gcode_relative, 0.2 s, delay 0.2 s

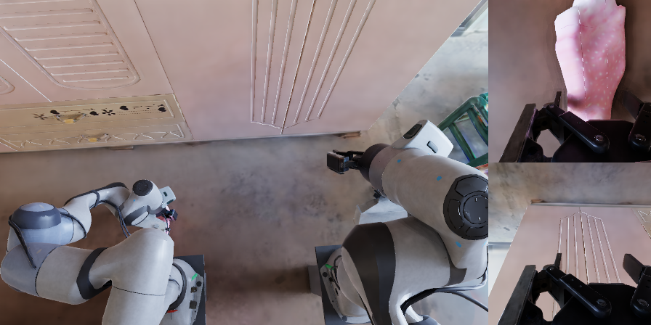R 247 -202 805, 50 1 -86, -1 100 0, 88. L 266 410 12, -17 4 -98, 25 97 -1, 88. Camera 31 47 1445, 31 -1 -95, -7 -100 -1

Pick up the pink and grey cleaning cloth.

T2 G91 G1 X-0.3 Y0.3 Z0.1 A0.0 B0.0 C0.2 S14.3
